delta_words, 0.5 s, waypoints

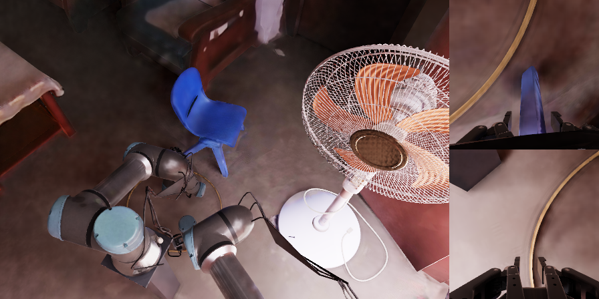R -154 1621 470, 2 100 -2, -44 3 90, 31. L -239 1615 999, 7 77 64, -55 -50 66, 62. Camera 1676, 0 84 54, 100 0 0

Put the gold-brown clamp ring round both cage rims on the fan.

R right 26 up 22 near 17 ccw 1 close 1 L up 1 away 1 tipaway 0 open 1
